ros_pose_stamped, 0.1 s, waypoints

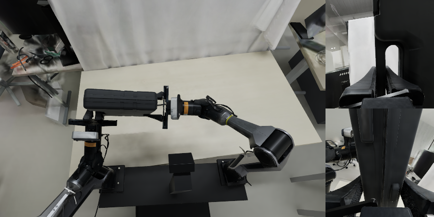R 206 76 375, 7 100 3, 94 -8 34, 59. L 208 265 414, 84 -11 52, 0 -98 -21, 14. Camera -102 25 956, 45 -1 -89, -5 -100 -1
right_pose: {position: {x: 0.2062, y: 0.0765, z: 0.3746}, orientation: {x: -0.419, y: -0.556, z: -0.601, w: 0.392}}
right_gripper: {position: 0.0585}
left_pose: {position: {x: 0.2076, y: 0.2646, z: 0.4143}, orientation: {x: -0.479, y: 0.091, z: -0.872, w: 0.048}}
left_gripper: {position: 0.0144}

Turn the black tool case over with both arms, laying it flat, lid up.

right_pose: {position: {x: 0.2060, y: 0.0719, z: 0.3958}, orientation: {x: -0.405, y: -0.545, z: -0.621, w: 0.391}}
right_gripper: {position: 0.0186}
left_pose: {position: {x: 0.2091, y: 0.2626, z: 0.4071}, orientation: {x: -0.485, y: 0.097, z: -0.868, w: 0.050}}
left_gripper: {position: 0.0000}
